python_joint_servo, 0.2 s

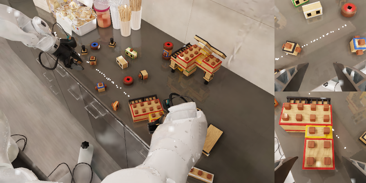R joints 37 -41 -60 -90 79 19 37, 492 -208 80, 24 44 -87, 88 -47 1, 74. L joints -67 -35 88 -120 -114 22 9, 440 265 89, 51 -18 -84, -42 -90 -7, 43. Camera 133 -458 807, 42 46 -78, 74 -67 0
right.servo_j([0.638, -0.710, -1.045, -1.574, 1.371, 0.336, 0.646])
right.gripper.move(0.074)
left.servo_j([-1.171, -0.610, 1.536, -2.102, -1.993, 0.381, 0.151])
left.gripper.move(0.043)

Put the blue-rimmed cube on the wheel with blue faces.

right.gripper.move(0.075)
left.servo_j([-1.090, -0.590, 1.479, -2.177, -2.009, 0.271, 0.248])
left.gripper.move(0.044)
